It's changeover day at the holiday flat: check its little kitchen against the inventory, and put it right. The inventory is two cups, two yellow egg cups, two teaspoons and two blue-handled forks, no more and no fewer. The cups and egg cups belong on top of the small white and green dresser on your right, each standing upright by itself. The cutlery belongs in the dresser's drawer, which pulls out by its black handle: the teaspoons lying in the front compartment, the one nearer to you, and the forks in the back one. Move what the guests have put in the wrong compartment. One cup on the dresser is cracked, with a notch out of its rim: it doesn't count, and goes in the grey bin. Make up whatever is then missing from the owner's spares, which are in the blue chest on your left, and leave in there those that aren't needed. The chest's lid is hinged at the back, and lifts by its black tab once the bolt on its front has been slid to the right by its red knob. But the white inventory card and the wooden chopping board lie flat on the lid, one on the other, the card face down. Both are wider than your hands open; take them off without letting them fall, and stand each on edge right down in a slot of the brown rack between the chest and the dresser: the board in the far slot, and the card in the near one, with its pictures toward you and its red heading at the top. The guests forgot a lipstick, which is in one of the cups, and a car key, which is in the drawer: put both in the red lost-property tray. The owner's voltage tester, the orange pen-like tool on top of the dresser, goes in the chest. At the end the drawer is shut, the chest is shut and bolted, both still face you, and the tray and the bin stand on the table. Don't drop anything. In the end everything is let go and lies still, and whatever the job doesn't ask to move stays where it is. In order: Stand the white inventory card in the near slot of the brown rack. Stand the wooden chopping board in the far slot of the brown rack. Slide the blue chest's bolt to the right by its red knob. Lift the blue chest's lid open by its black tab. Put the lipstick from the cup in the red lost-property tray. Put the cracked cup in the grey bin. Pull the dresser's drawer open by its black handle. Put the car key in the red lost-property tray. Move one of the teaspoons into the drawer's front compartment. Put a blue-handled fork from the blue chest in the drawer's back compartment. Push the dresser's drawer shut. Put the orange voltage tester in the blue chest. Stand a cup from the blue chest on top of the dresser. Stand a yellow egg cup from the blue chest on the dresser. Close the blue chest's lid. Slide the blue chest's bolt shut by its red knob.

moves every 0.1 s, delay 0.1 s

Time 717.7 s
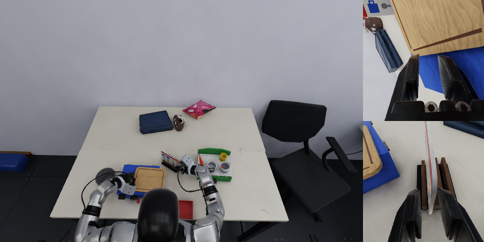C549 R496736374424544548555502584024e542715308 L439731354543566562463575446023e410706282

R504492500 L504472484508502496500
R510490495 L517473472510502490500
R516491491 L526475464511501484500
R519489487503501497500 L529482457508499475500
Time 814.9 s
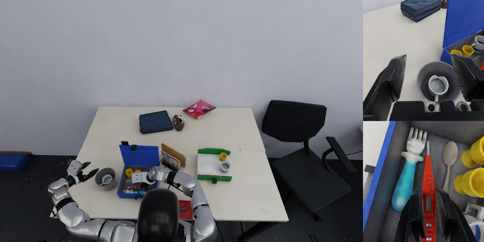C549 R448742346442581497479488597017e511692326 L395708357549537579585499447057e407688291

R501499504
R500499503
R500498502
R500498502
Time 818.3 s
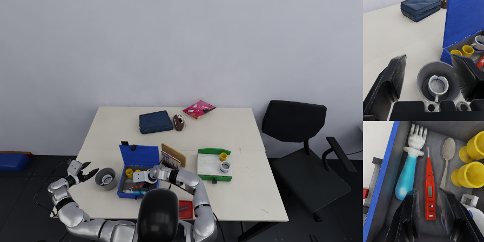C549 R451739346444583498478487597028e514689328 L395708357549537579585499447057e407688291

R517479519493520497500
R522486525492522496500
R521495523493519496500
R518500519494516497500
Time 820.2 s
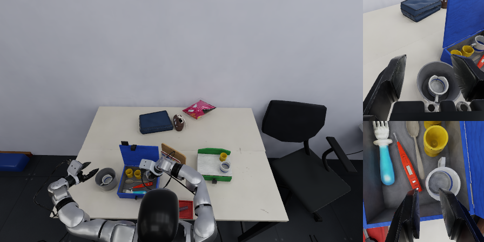C549 R461734355453588507514500599028e515685328 L395708357549537579585499447057e407688291

R495519501
R496520502
R497517503
R498512503
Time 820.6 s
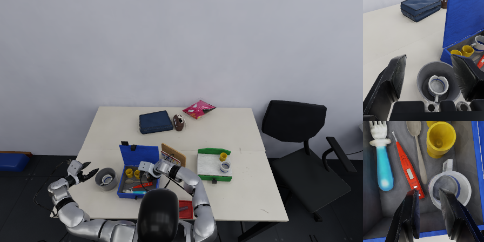C549 R458739355452588506515501599028e513687328 L395708357549537579585499447057e407688291

R500508503
R501505502
R501503500
R501503499500500500473
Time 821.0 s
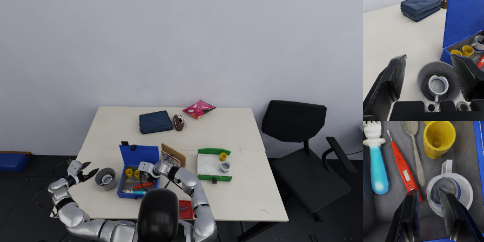C549 R458741356452588507515501599028e511689327 L395708357549537579585499447057e407688291

R501503499500500500473
R501502500500500500486
R500502499500500499494
R500502499500500499494
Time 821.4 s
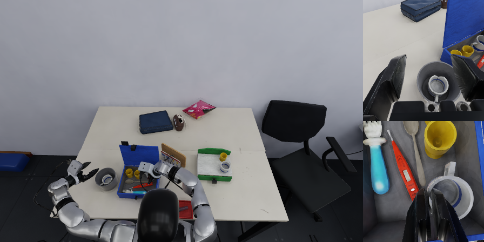C549 R458741356452587507515501599007e511689327 L395708357549537579585499447057e407688291

R501502500500500499494
hold
hold
hold
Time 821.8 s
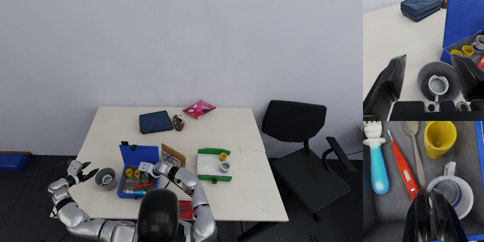C549 R458741356452588507515501599007e511689327 L395708357549537579585499447057e407688291

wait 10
R500500499
R500499499
R501494499
R500490499
R500481499
R499472501
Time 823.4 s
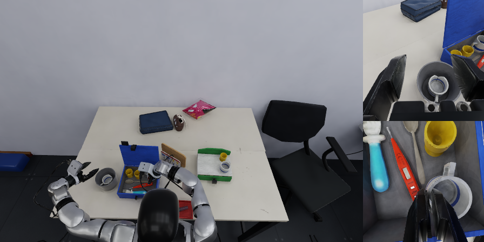C549 R459741356454589507515500599006e511688327 L395708357549537579585499447057e407688291

R499464498499500503495
R500460494497499504495
R504455485494499506495
R507451477493499508495
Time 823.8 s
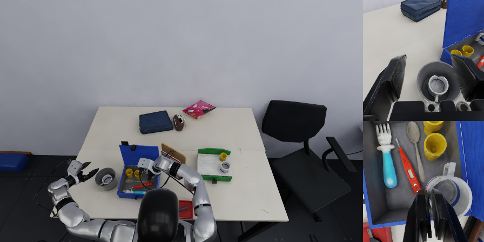C549 R459729355452588506515502599006e515682329 L395708357549537579585499447057e407688291

R517451474492501510495
R524451475492501511495
R537457486494504510495
R545462495495507508495
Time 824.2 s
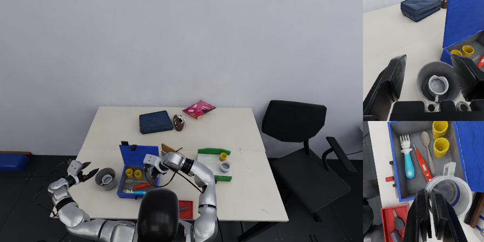C549 R468714349444583501519512598006e527677329 L395708357549537579585499447057e407688291

R554469509499510505495
R558474517500511503495
R561482524502513502495
R562487530504515500495
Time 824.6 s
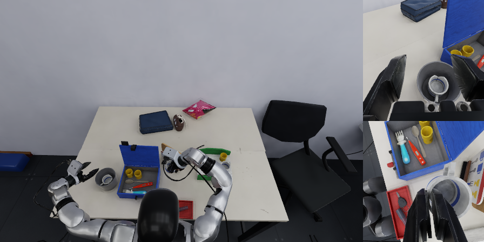C549 R489705353442581506532516593006e543673324 L395708357549537579585499447057e407688291

R562491532505515499495
R563496535505516498495
R562503537505518496495
R561511536504519494495
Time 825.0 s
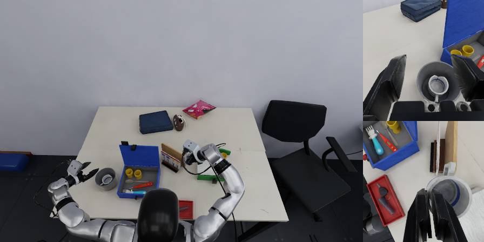C549 R511704363447582520550511586006e552671318 L395708357549537579585499447057e407688291

R555523532502519492495
R550531529502518492495
R537531523502515493495
R528527518502512494495
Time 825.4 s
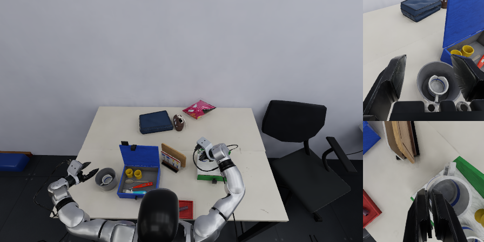C549 R528713372458586530566506574006e553673318 L395708357549537579585499447057e407688291

R516516512502507496495
R510509508502504498495
R505502505
R503498503
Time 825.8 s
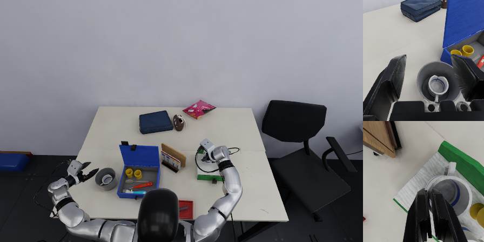C549 R535722376467588533574502567006e552677319 L395708357549537579585499447057e407688291

R501496503
R501495503
R501495503
R501495502
